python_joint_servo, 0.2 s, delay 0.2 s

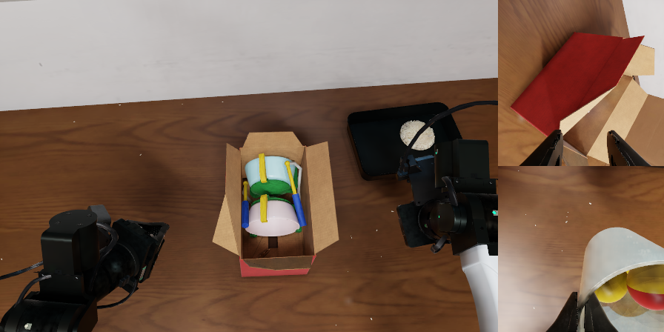R joints -6 79 83 -73 5 -15, 289 -301 244, 34 -14 -93, 9 -98 18, 5. L joints -11 61 60 -43 22 -71, 293 140 258, 61 -46 -64, 51 -39 77, 27. Camera 69 3 896, 47 -3 -88, -8 -100 -1
right.servo_j([-0.111, 1.372, 1.442, -1.282, 0.088, -0.263])
right.gripper.move(0.005)
left.servo_j([-0.190, 1.063, 1.039, -0.750, 0.381, -1.242])
left.gripper.move(0.027)

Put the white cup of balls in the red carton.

right.servo_j([0.219, 1.111, 1.457, -1.367, 0.165, 0.135])
right.gripper.move(0.000)
left.gripper.move(0.028)
